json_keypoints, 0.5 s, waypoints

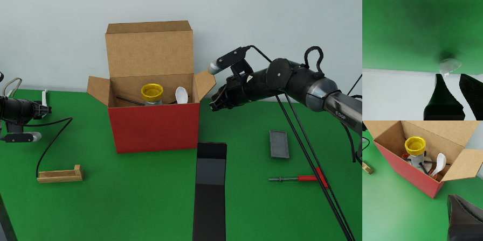R 416 -50 224, 51 51 -69, 71 -70 0, 0. L 523 481 59, 71 -2 -70, 0 100 -4, 30. Camera -196 11 752, 71 3 -70, 5 -100 0
{"right": {"points": [355.1, -111.1, 307.2, 408.8, -42.8, 223.9, 423.0, -56.8, 224.0]}, "left": {"points": [437.7, 484.4, 142.9, 523.0, 506.3, 57.6, 523.2, 456.5, 59.6]}}

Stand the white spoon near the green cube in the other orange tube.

{"right": {"points": [355.1, -111.0, 307.3, 408.8, -42.6, 224.0, 423.0, -56.7, 224.0]}, "left": {"points": [438.6, 488.4, 146.0, 525.0, 511.2, 62.0, 525.5, 460.6, 64.1]}}
